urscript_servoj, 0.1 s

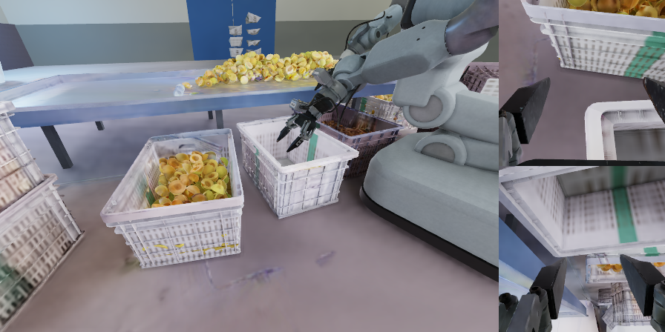R joints -139 -65 92 122 -70 15 -28, 370 153 440, 29 64 -71, -91 41 0, 49. L joints -35 47 103 -136 -101 -8 -67, 145 598 358, 23 67 -71, 95 -32 1, 79. Camera -316 1064 662, 70 -50 -51, -59 -81 -2
servoj([-2.4189, -1.1308, 1.6103, 2.1294, -1.2284, 0.2690, -0.4814]) # right
rq_move(132) # right
servoj([-0.6162, 0.8182, 1.8044, -2.3773, -1.7636, -0.1446, -1.1660]) # left
rq_move(56) # left

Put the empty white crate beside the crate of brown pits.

halt
